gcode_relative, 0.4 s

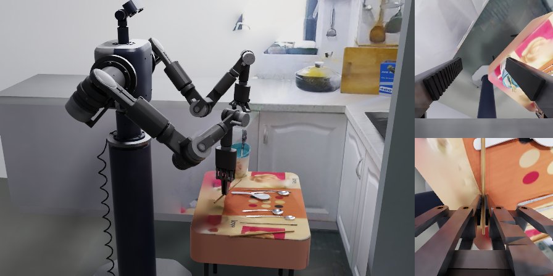R 414 -48 59, -1 1 -100, 92 -40 -1, 6. L 446 412 221, -9 1 -100, 65 -75 -7, 74. Camera 521 -1772 926, -10 93 -34, 99 11 0

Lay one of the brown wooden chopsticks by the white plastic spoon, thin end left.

T1 G91 G1 X-15.6 Y42.1 Z-16.3 A0.0 B-0.1 C21.4 S0.0
